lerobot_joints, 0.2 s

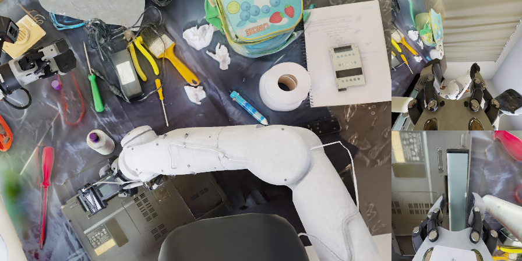R joints 1 -103 -37 -66 -14 -26 25, 303 203 57, -14 44 -89, 91 40 6, 57. L joints 30 -47 -44 -50 -58 -12 -73, 564 227 324, 32 -95 -5, -6 -7 100, 66. Camera 193 15 1286, 17 -3 -99, -15 -99 0
{"right_j1.pos": 1.3, "right_j2.pos": -103.4, "right_j3.pos": -36.5, "right_j4.pos": -66.1, "right_j5.pos": -14.3, "right_j6.pos": -25.7, "right_j7.pos": 25.2, "right_grip.pos": 47, "left_j1.pos": 30.4, "left_j2.pos": -47.2, "left_j3.pos": -43.9, "left_j4.pos": -49.8, "left_j5.pos": -57.6, "left_j6.pos": -11.7, "left_j7.pos": -73.5, "left_grip.pos": 55}

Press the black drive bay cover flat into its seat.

{"right_j1.pos": 1.3, "right_j2.pos": -103.5, "right_j3.pos": -36.1, "right_j4.pos": -64.4, "right_j5.pos": -13.2, "right_j6.pos": -28.3, "right_j7.pos": 25.1, "right_grip.pos": 45, "left_j1.pos": 30.4, "left_j2.pos": -47.2, "left_j3.pos": -43.9, "left_j4.pos": -49.8, "left_j5.pos": -57.6, "left_j6.pos": -11.7, "left_j7.pos": -73.5, "left_grip.pos": 55}
